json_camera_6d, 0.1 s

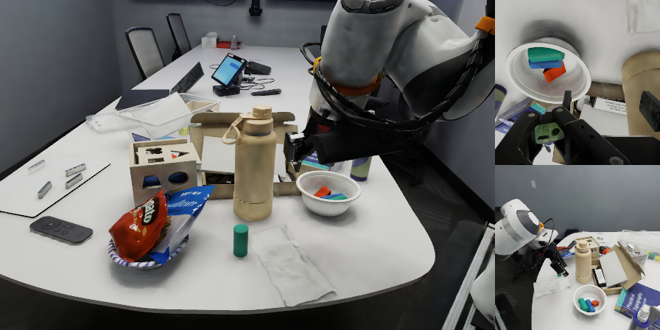R 133 -1 672, -4 58 81, -97 16 -16, 70. Camera 457, 3 -90 -44
{"arm": {"position": [0.133, -0.001, 0.672], "rotation": [0.222, 0.797, -0.562, -0.974, 0.156, -0.163], "gripper": 0.070}}

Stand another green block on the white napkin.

{"arm": {"position": [0.161, -0.001, 0.700], "rotation": [0.291, 0.708, -0.643, -0.955, 0.178, -0.237], "gripper": 0.070}}
